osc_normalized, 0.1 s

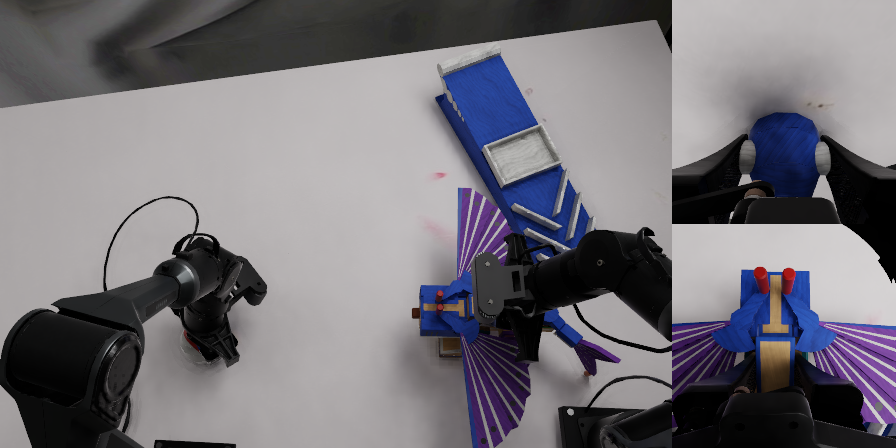R 182 -151 112, 6 43 -90, 99 -12 0, 31. L 202 281 19, -22 33 -92, -83 -56 0, 66. Camera -4 -1 843, 42 6 -91, -8 -99 -10

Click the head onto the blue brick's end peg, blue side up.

[0.000, 0.000, 0.000, 0.000, 0.000, 0.000, 1.00, -0.004, 0.001, 0.047, 0.000, 0.000, 0.000, 0.49]
